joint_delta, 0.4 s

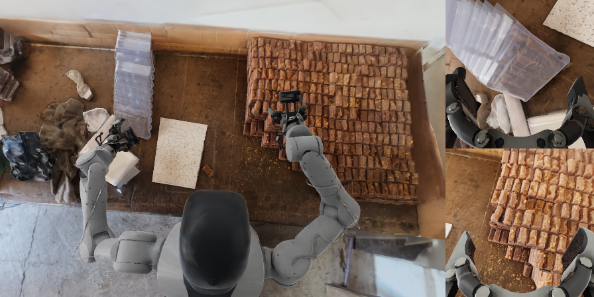R joints -17 -42 53 -110 -36 31 80, 557 -229 330, 81 14 -57, 19 -98 3, 121. L joints 91 -47 -115 -109 84 -56 -21, 469 418 152, 79 -27 -55, -61 -46 -64, 121. Camera 143 -26 1290, 23 2 -97, 8 -100 0

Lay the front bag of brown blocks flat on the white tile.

L538654576545641568662500
